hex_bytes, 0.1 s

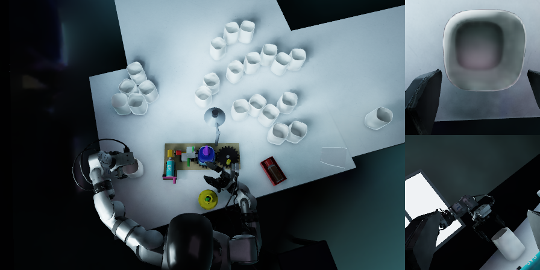R 12 953 190, -80 -44 41, 5 63 78, 79. L -335 1057 226, 27 96 6, 23 0 -97, 79. Camera 1150, 0 94 33, 100 0 0

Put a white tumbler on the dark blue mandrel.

80080080080080080000180C80B83080080080000C
